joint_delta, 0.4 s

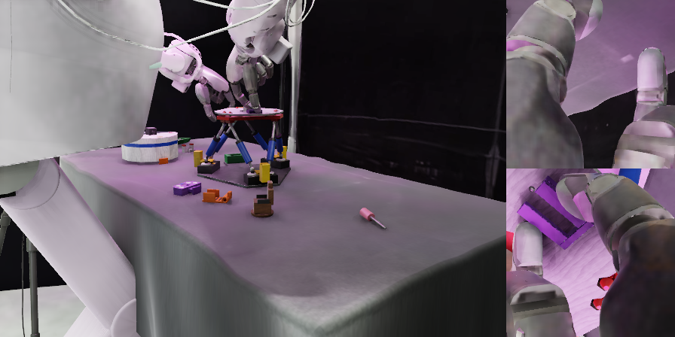R joints 107 -45 -25 113 -132 14 10, 410 -53 175, 38 -12 -92, -39 -92 -4, 21, tips -48 -83 194, -47 -112 194, -27 -78 95, -8 -80 90, 11 -87 79. L joints 64 -61 21 88 -116 18 -5, 530 291 117, 11 0 -99, 99 -1 11, 33, tips -51 74 194, -50 117 194, -30 81 94, -8 84 90, 10 90 79. Camera -225 -891 267, 58 78 -22, 80 -60 0

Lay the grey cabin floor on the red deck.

R522512464497513481482479t500501500i500500500 L500500500500500500500502t500501500i500499500
